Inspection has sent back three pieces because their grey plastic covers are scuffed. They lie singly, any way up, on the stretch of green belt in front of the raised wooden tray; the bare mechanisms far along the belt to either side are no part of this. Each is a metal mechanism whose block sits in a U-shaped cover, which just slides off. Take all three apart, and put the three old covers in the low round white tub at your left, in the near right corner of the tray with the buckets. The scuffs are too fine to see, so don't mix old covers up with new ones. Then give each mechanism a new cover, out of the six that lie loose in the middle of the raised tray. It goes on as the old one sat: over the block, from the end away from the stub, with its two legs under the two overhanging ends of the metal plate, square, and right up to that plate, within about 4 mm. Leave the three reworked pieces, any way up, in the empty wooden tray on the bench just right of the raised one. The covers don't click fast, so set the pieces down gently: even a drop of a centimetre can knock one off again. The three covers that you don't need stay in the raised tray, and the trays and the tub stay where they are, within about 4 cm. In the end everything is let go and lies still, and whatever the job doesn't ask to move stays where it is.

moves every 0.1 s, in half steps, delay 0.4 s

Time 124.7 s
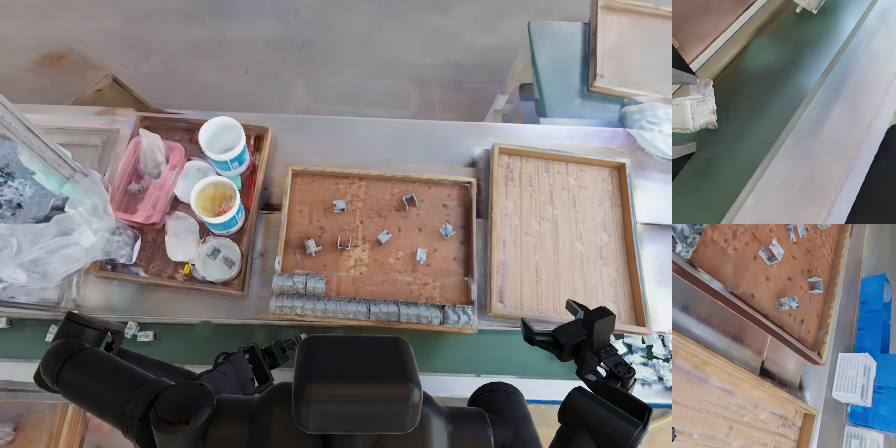C569 R610754299468556577593503536107e577737191 L472806284544579542423557472042e384709266

L500500502502500500460
L500500502502500500460
L500500502500500500471
L500500502500500500474
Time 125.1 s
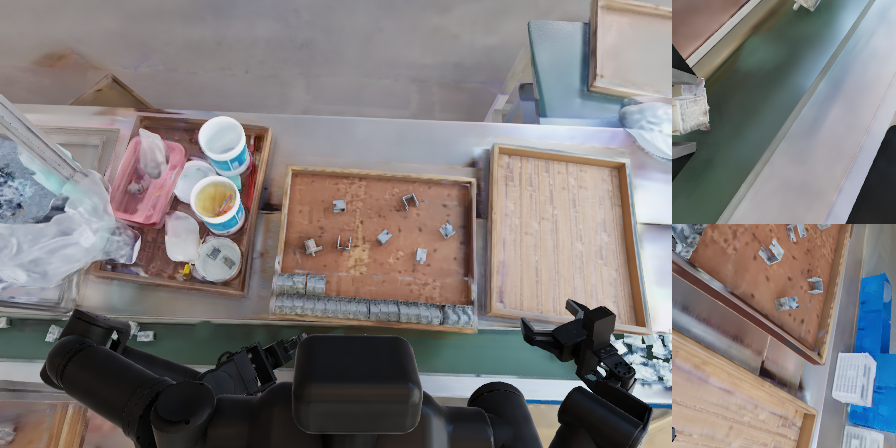C569 R610754299468556577593503536107e577737191 L472806284544579542423558472036e385710266

L500500502500500500474
L500500500500500500474
L500476500
L500452502
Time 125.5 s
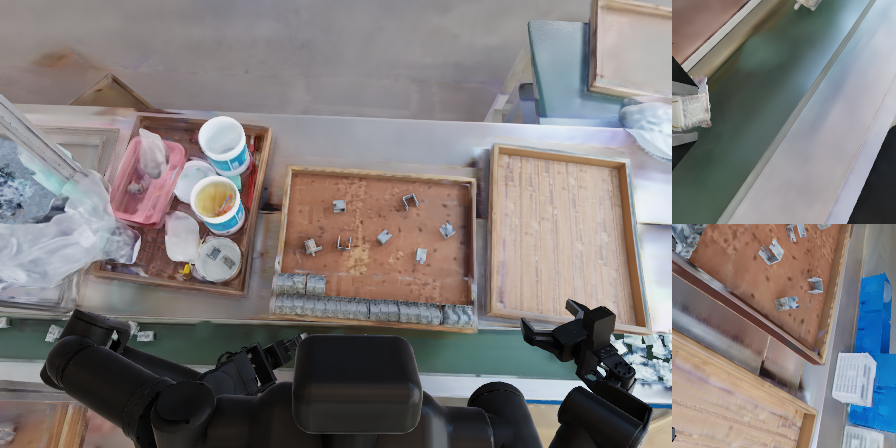C569 R610754299468556577593503536107e577737191 L472806284544579542423558472027e384709266

L512422498484502493490
L522402496469504487490
L528398509467504486490
L531410515467504486490
L525430516478504490490
L517448515486502492490
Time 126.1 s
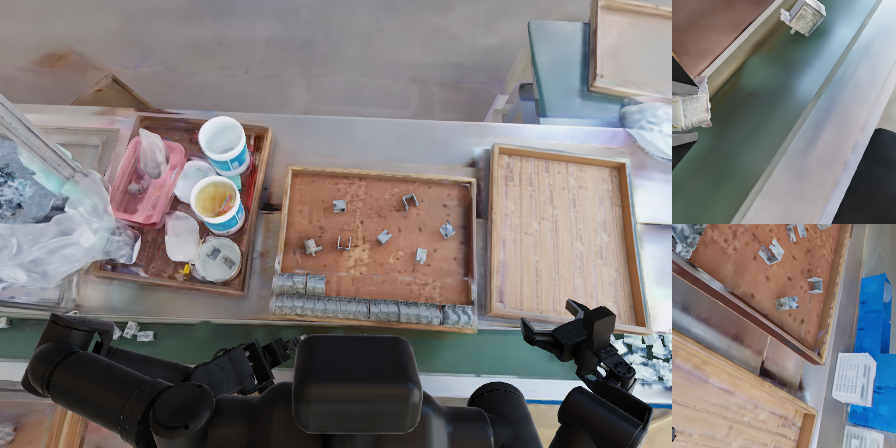C569 R610754299468556577593503536107e577737191 L475791281549583527425556463027e379700262

L519446503478502492490
L525432502474504490490
L524438508482504491490
L516454509487504494490
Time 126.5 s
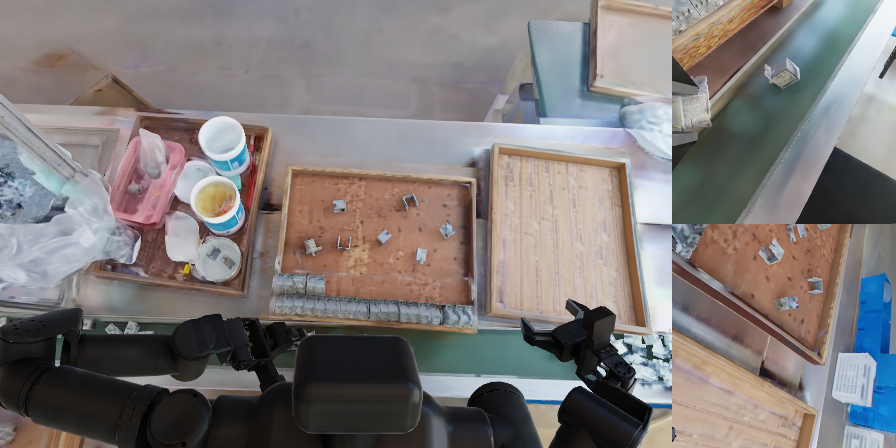C569 R610754299468556577593503536107e577737191 L479778282555583509429552454027e376691259

L521458517481504493490
L530454531476504492490
L527470540483504495490
L521486541491502497490
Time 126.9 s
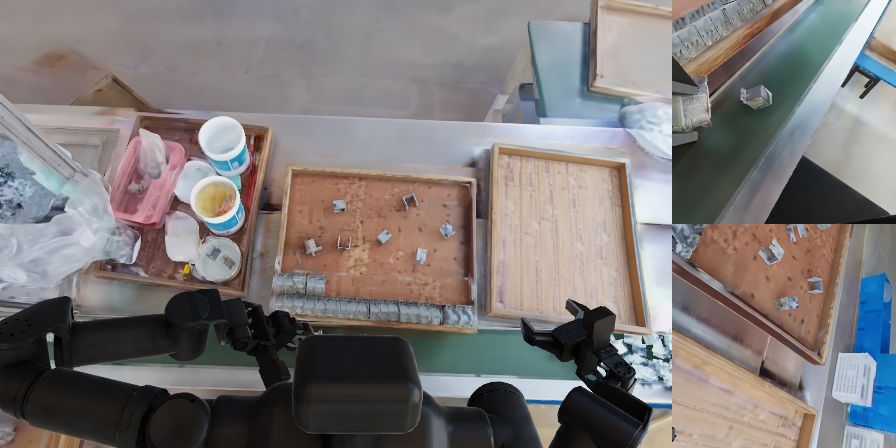C569 R610754299468556577593503536107e577737191 L484767281560579493430548447027e377688263

L524492546487502496490
L532490555483504495490
L528492556487502498490
L524494546491502497490
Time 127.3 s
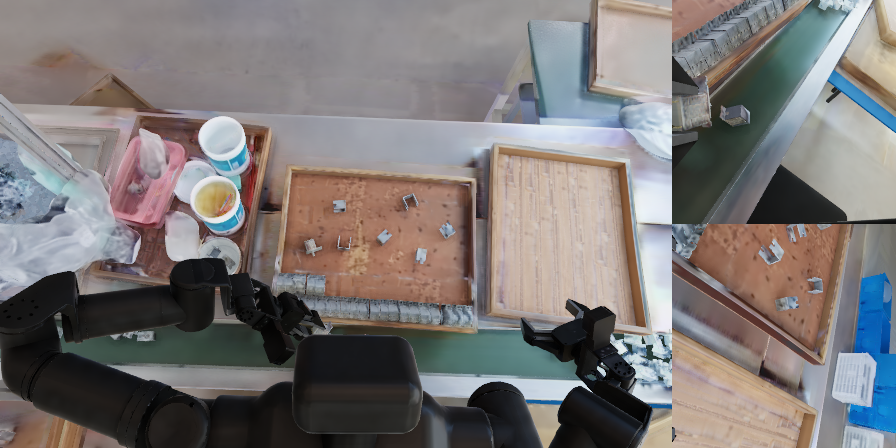C569 R610754299468556577593503536107e577737191 L490761288563575481431543442027e381687273

L529492550489502496490
L533492559487502498490
L530494554489502498490
L526496542491502497490
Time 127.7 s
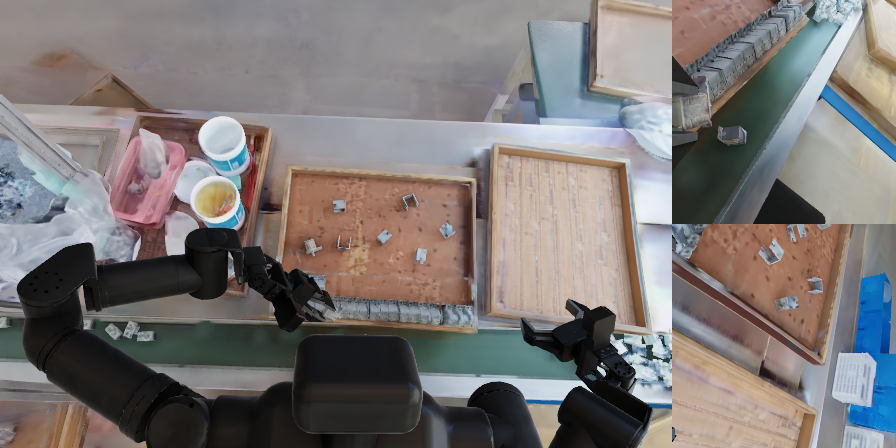C569 R610754299468556577593503536107e577737191 L496759298565570472432539439027e388687284

L530504541492502499490
L539510548492502499490
L538518540494500499490
L532522533496500499490
